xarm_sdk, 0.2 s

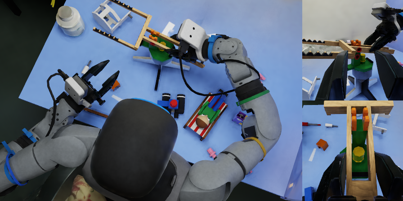R 314 41 180, 1 85 -52, 100 -1 0, 33. L 186 149 229, 89 -43 16, -44 -90 0, 32. Camera -14 -32 1008, 20 8 -98, 36 -93 0
right.set_servo_cartesian([314.4, 41.1, 180.1, -179.7, -58.7, 89.3])
right.set_gripper_position(338)
left.set_servo_cartesian([185.8, 148.8, 229.1, 1.5, -80.8, 152.5])
left.set_gripper_position(336)

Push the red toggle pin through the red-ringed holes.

right.set_servo_cartesian([314.3, 42.2, 177.1, -179.9, -58.9, 89.4])
right.set_gripper_position(0)
left.set_servo_cartesian([185.6, 148.9, 229.0, 2.0, -80.8, 152.2])
left.set_gripper_position(348)
